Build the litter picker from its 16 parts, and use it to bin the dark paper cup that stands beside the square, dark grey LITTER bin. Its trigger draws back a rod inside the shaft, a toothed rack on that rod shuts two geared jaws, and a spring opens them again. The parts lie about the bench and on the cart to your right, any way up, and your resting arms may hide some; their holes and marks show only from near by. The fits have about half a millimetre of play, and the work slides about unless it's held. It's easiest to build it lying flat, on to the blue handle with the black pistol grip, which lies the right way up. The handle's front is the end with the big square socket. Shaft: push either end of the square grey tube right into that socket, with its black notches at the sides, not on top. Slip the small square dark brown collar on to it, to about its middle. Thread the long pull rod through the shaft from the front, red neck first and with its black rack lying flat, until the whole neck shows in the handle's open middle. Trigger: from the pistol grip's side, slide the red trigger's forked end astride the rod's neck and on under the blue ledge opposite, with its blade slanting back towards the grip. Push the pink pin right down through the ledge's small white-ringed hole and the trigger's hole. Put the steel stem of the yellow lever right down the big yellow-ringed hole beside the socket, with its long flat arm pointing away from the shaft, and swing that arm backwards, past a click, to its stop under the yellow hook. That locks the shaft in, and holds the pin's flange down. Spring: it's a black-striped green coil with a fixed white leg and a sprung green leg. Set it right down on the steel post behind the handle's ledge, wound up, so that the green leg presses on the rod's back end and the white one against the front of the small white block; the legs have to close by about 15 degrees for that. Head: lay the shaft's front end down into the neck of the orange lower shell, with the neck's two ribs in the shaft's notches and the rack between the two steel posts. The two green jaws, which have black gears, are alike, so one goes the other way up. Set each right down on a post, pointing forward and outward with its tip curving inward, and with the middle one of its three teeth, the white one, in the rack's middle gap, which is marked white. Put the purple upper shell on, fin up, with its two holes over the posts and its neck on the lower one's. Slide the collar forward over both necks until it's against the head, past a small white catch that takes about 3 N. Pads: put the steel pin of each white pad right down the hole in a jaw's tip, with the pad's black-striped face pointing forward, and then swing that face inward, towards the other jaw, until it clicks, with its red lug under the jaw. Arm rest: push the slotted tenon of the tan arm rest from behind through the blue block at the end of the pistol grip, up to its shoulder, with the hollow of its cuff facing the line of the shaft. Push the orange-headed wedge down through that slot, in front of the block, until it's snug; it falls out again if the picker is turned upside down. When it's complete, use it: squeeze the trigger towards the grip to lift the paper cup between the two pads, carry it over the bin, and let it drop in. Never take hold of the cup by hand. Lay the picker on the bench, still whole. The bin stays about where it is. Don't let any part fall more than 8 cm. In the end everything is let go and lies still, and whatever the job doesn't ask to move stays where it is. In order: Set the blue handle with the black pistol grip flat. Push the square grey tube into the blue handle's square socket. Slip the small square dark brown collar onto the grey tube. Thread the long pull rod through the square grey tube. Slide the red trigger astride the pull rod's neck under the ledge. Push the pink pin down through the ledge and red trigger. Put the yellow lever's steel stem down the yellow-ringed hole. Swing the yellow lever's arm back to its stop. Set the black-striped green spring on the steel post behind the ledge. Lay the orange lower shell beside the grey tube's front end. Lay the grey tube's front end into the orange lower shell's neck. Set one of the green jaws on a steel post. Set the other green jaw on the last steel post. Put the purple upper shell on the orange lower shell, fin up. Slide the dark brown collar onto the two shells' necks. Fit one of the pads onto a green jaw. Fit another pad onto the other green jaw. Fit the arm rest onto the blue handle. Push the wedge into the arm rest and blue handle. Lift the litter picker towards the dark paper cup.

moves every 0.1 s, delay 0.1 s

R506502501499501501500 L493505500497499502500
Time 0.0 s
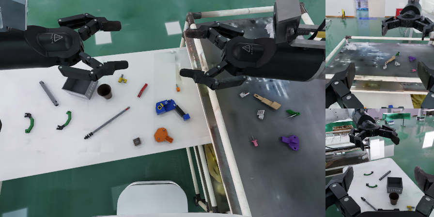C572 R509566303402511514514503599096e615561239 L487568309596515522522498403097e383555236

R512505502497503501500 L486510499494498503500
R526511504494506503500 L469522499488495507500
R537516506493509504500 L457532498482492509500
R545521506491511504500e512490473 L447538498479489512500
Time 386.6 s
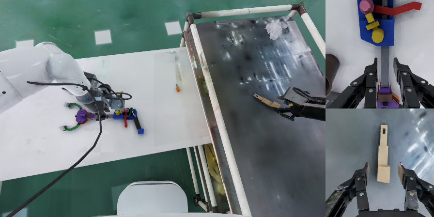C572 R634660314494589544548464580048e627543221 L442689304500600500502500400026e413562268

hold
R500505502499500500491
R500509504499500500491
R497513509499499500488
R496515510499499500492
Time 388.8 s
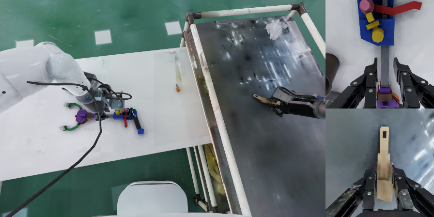C572 R634671319494590543548465581020e621554230 L442689304500600500502500400026e412562268

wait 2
R494496499500500501490 L494500500
R489493499499499502490 L488499500500500499500
R478484497499498503490 L475499500500500497505
R468476498499497505490 L467500500500500496505
R462471497499496505490 L469500499
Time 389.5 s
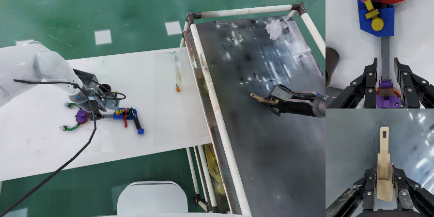C572 R626667319489590542548468582020e623552229 L436689304503600500500500400029e408560266

R461471495499496506490 L480500499500498498500
R457469496499495506490 L494500500
R456469495499496506490 L496500499
R453468497499494506490 L502500500
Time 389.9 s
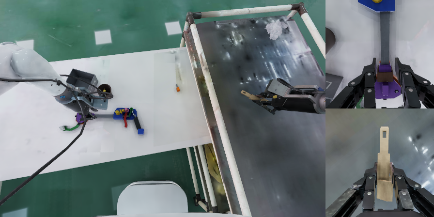C572 R608656317479590539546474585020e625546227 L428689304505600500502500400031e403559263

R453470495498493507490 L502500500
R450474496497493508490 L502500500
R447477496496493509490 L502500500
R442482494495492509490
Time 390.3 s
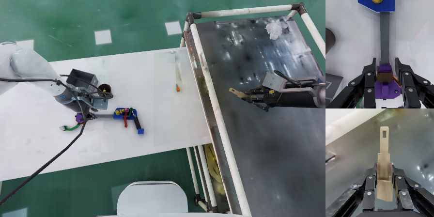C572 R589645314466588533540482590020e625543229 L428689304505600500502500400031e403559263

R440486494494492508490
R439489492493491507490
R438490491493490506490
R438494489493489505490
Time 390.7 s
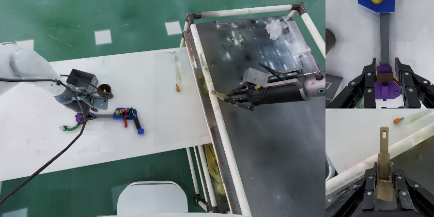C572 R566641309455587519531495595020e621548239 L428689304505600500502500400031e403559263

R438497487493489504490
R442507486493490502490
R445517485494490500490
R451531484496490499490
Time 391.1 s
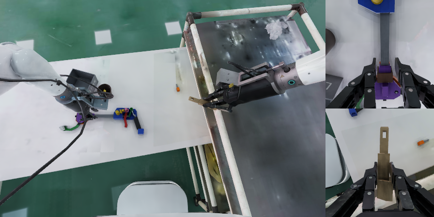C572 R545643303451587504519507598020e613553251 L428689304505600500502500400031e403559263

R454540485497491498490e476517520
R458547484498493497490e476518516
R459546486499494497490
R460547485500494496490
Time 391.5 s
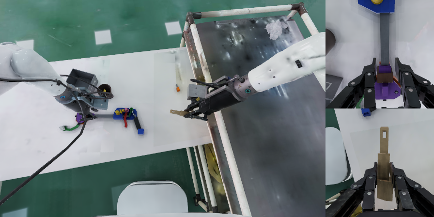C572 R531657297454589495509510599020e605559259 L428689304505600500502500400031e403559263

R460549482501494496490
R459548482502494496490
R460548481502494496490
R462545482501494497490
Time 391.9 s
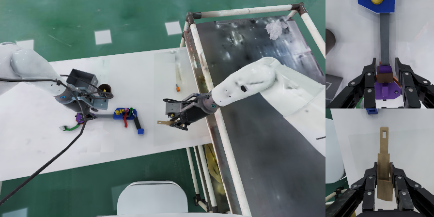C572 R518677291461592493503508600020e593570261 L428689304505600500502500400031e403559263

R464542483499494498490
R473529488499496499490
R478518492499497500490
R489508496
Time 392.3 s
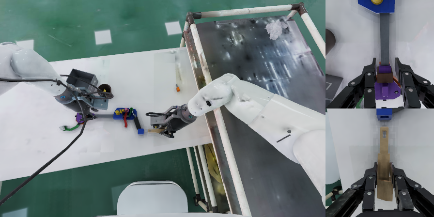C572 R506694285466594491496508600020e578578262 L428689304505600500502500400031e403559263

R494503498
R497500500
hold
hold
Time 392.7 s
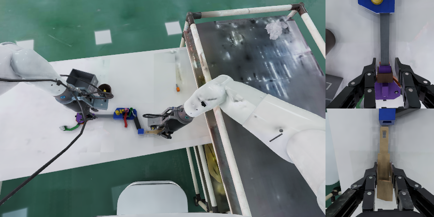C572 R504695284466594490495509599020e576579262 L428689304505600500502500400031e403559263

hold
L500504500
L501508500
L501513500
L501514500
L500511500500499500500
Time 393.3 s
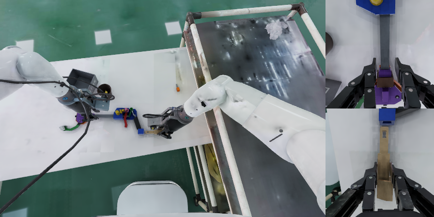C572 R504695284466594490495509599020e576579262 L429693304505600500501500400031e405561263

L500509501
L499508501
L501508500
L501508500
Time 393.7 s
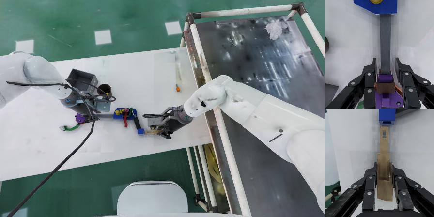C572 R504695284466594490495509599020e576579262 L429696304505600500502500400031e407563263

L501505500
L500505500
L500506501
L500505500
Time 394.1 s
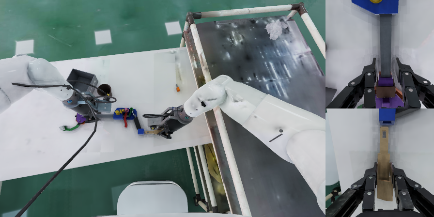C572 R504695284466594490495509599020e576579262 L429699304505600500502500400031e408564263

L501502500500499500477
L500501500500499500477
L500500500500500500483
L499500500500500500493
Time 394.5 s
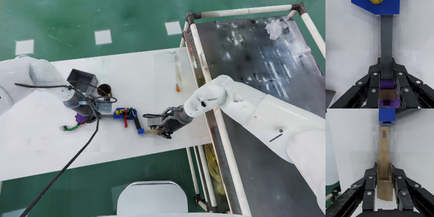C572 R504695284466594490495509599020e576579262 L429700304505600500502500400016e409565263

L499500500500500500493
L499500500500500500492
hold
hold
